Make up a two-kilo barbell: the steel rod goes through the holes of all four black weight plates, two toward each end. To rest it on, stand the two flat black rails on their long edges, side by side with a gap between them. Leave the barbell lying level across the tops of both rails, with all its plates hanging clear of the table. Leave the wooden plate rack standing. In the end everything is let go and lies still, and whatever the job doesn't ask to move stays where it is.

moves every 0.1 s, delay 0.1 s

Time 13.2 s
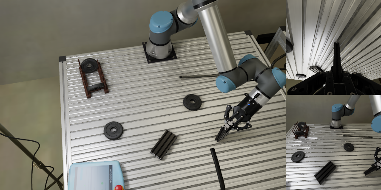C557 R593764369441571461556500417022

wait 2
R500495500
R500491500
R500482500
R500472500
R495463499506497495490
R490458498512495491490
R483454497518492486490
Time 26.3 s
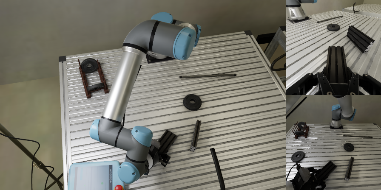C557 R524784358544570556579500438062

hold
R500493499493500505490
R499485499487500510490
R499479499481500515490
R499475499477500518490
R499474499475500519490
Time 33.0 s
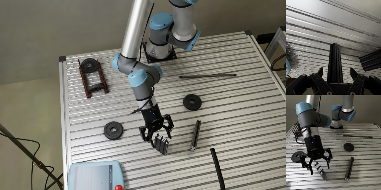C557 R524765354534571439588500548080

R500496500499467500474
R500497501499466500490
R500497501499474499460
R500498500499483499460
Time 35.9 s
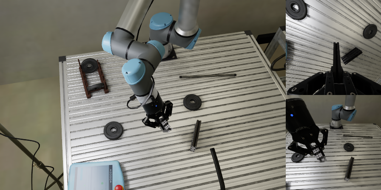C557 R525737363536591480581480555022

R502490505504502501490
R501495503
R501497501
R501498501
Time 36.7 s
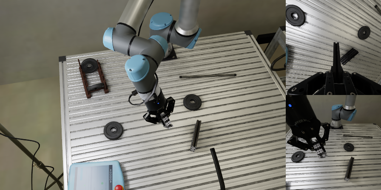C557 R526734365534593484583478551022

hold
R500503499501501500490
R500510500506504500490
R500521501514509499490
R500534502524514499490
R501546505533520500490
R501556508541524502490
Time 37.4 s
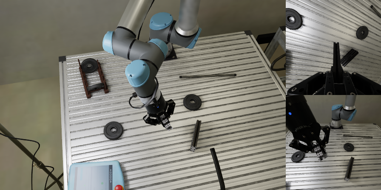C557 R526738365534593491586473543022

R502563511546527505490
R503566515550528509490
R504567519552528513490
R504565521552526516490
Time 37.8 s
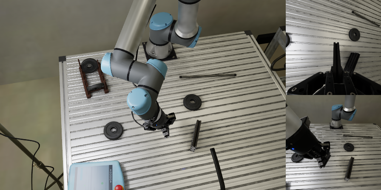C557 R526752367533593518593464512022

R504561523550524519490
R503554523547520521490
R502546521541516521490
R502537518534512519490
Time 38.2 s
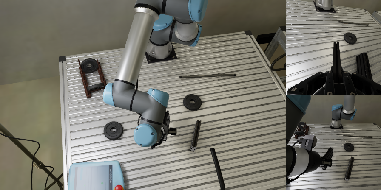C557 R527766372528582549596479480022

R501527514525508515490
R500518509516505510490
R500511506509503506490
R500506503505501503490
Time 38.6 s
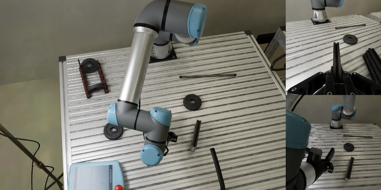C557 R528774375523572565595497470022

R500504502503501502490
R500502501
R500502501
hold
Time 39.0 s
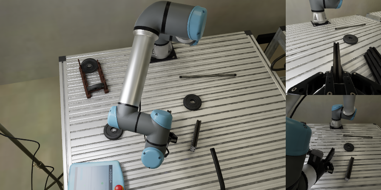C557 R528774376522571567595500469022

hold
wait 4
R500504499
R500508498
R501510498500499500490
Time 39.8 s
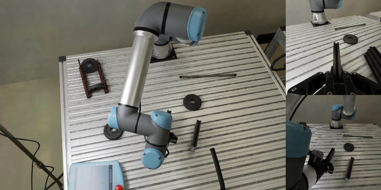C557 R528775376522570567595501468022

R501511498
R501509498
R500508499
R500506499
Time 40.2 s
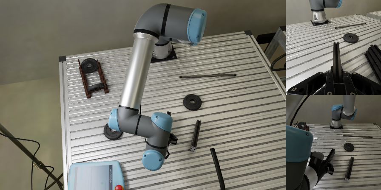C557 R528777376522570568595501469022

R500505499
R500504500
R500503500
R500502500
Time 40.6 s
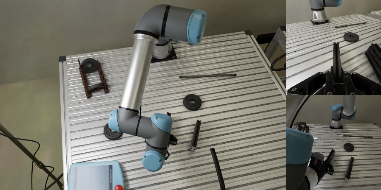C557 R528779375522570568595501469022

hold
R500501500500499499528
R500501500500499499528
R500501500500500500528
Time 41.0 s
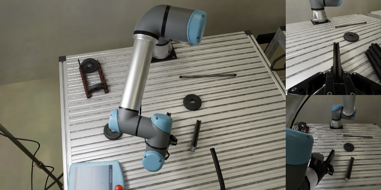C557 R528779375522570568595500469022

R500500500500500500528
R500500500500500500516
hold
hold
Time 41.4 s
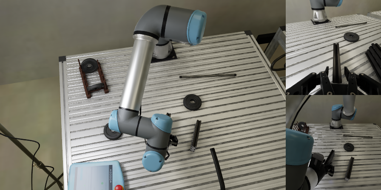C557 R528779375522570568595500470050

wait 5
R500493500
R500486500
R500469500500500500511
R500453499499500500511
R500457499499500500511
R500467499499500500510
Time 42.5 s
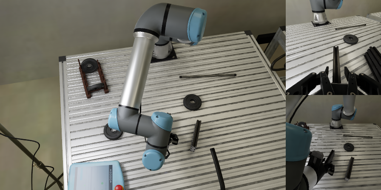C557 R528774376522570568595500470055

R500479500
R500488500
R499493500
R499496499
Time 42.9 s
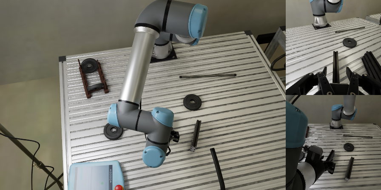C557 R528768376522570568595500470060

hold
hold
hold
hold
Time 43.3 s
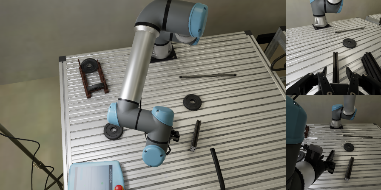C557 R528767375522571567595500470060

R500502500
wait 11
R502499501499499500500
R509497505497496498500
R519494511494490496500
R531490518489483493500
R543487527485476490500
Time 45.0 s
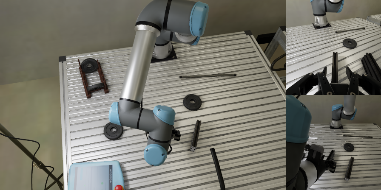C557 R530767377521571567596498473060

R554486538481469488500
R563486550478463485500
R569487562476457484500
R571490574474451483500
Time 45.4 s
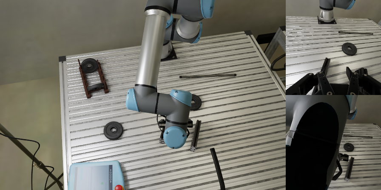C557 R542764385513579560599486497060

R571493584473447482500
R568498594473443482500
R563504601474441482500
R557510606474440484500
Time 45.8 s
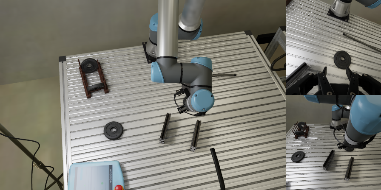C557 R560762404503590544588477542060

R549515608475440485500
R540520607476441487500
R531524603477444488500
R523526596479447490500
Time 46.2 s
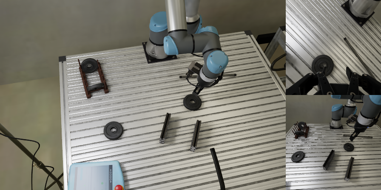C557 R573765429498597524553481583060

R516527586481453492500
R511526573484459494500
R507522558487467495500
R504517542490476497500
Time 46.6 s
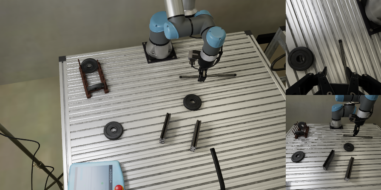C557 R578772451499600507515493599060

R502511526494484498500
R501506514496491499500
R500502507498495499500
R500500503
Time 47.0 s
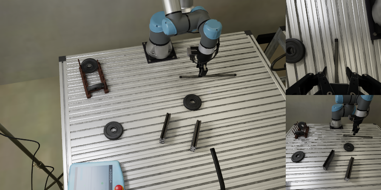C557 R579775459500600501499499600060

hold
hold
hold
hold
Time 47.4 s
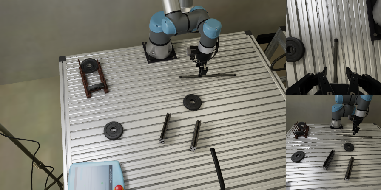C557 R579775460500600500497500600060

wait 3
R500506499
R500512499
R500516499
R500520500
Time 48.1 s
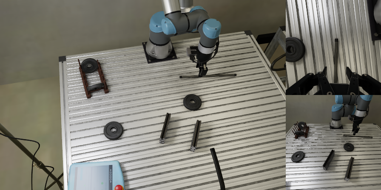C557 R579776459501600500497500600060

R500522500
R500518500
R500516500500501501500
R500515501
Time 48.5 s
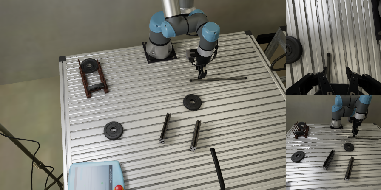C557 R579781459501600500497500600060

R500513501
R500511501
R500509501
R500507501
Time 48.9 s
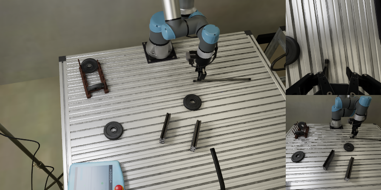C557 R579783459500600500498500600060

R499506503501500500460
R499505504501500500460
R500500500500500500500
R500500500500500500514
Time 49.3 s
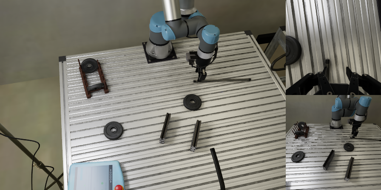C557 R580783457500600498498502600053

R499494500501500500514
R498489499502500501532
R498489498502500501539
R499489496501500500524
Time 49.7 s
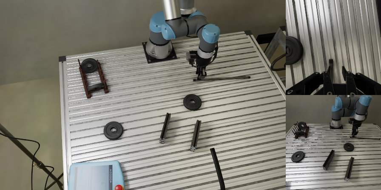C557 R580782457500600498498502600045

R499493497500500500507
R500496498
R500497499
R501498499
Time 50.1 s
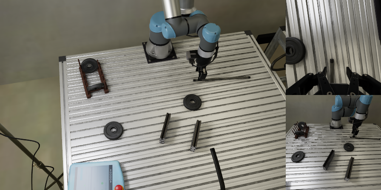C557 R579780456500600499498501600060

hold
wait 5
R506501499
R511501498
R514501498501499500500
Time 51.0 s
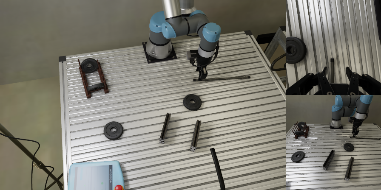C557 R580779456500600498498502600060

R518500497
R520500496
R519500496
R520500496
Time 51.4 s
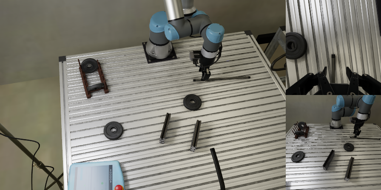C557 R584780455500600499498501600060

R521500496501499500500
R520500497
R521500496
R522501496
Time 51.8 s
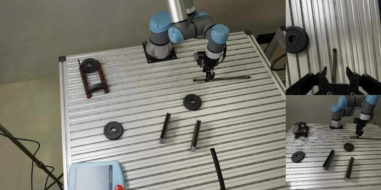C557 R589779454500600500497500600060

R520501496
R520503497
R520504497
R515507497
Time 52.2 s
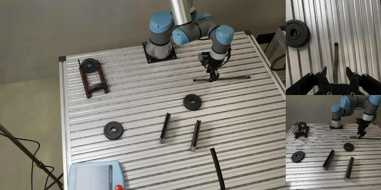C557 R594780453500600500497500600060

R511509498
R507509499
R504509499
R502508499
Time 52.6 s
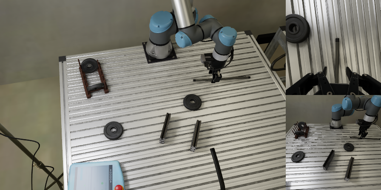C557 R597781453500600500497500600060

R501507500
R500505500500499500460
R499504501501499501460
R499502501501499501460
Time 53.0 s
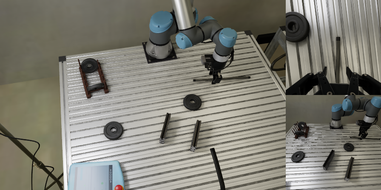C557 R597783452500600500497500600060

R499502501
R499501501500500500460
R499500500500500500473
R499500500500500500480
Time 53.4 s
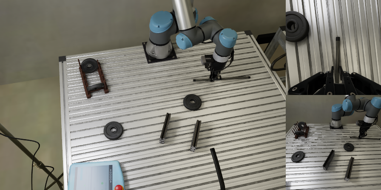C557 R597783453500600500496500600020

R499500500500500500481
R499500500500500500490
R499500500500500500490
R500500500500500500490
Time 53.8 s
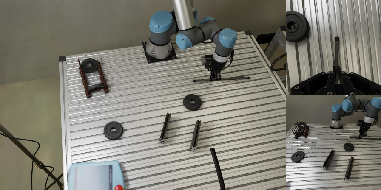C557 R597783453500600500496500600011

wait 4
R500494500
R500488500
R500474500
R501462499
R501466499
R501474499
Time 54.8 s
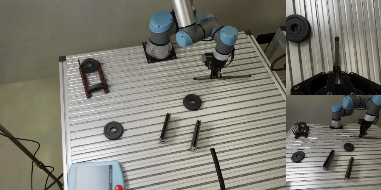C557 R597779453500600501496499600011

R500484499
R500491499
R500495499
R500498499
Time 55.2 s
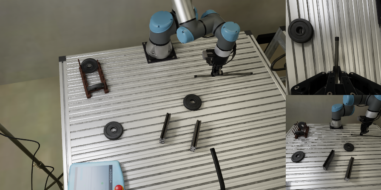C557 R597774453500600501496499600011

hold
hold
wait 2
R500502500
R500503501
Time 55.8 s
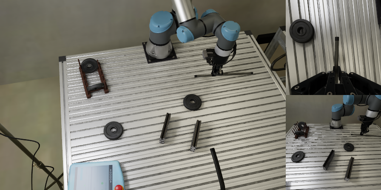C557 R597773453500600500496500600011

R500504501
R500505502
R500505501
R500505501
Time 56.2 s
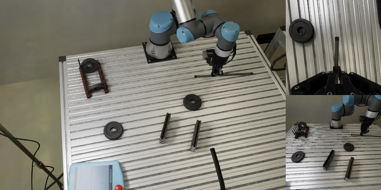C557 R597774452500600500496500600011

R500504501
R500504501
R500503501
R500503501
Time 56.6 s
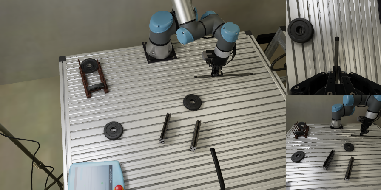C557 R597775452500600500496500600011

R500503501
R500504501
R500504501
R500504501
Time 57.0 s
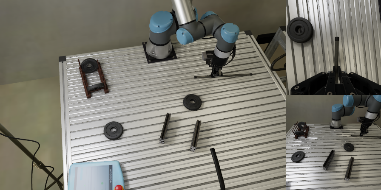C557 R597776453500600500496500600011

R500504501
R500504501
R500504501
R500504501
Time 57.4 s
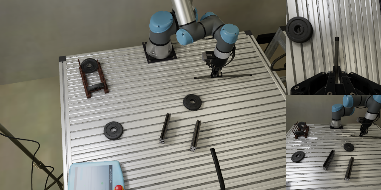C557 R597777453500600500496500600011

R500504501
R500504501
R500504501
R500504501
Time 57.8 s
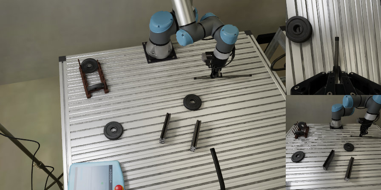C557 R597778453500600500496500600011

R500504501
R500503501
R500503501
R501504500
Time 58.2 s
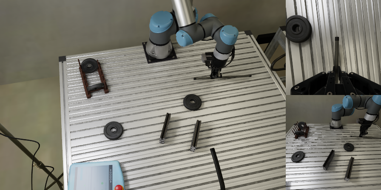C557 R597779453500600500496500600011

R501504500
R501504500
R500504501
R500504501
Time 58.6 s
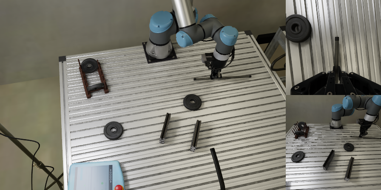C557 R597780452500600500496500600011

R500504501
R500504501
R500504501
R500504501
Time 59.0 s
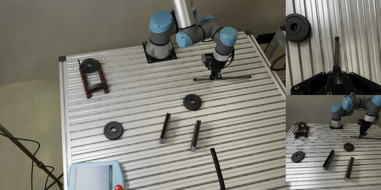C557 R597781452500600500496500600011

R500504501
R500504501
R500503501
R500503501
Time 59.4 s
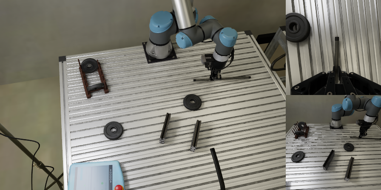C557 R597782453500600500496500600011

R500503501
R500502501500500500518
R500502501500500500518
R500501501500500500518
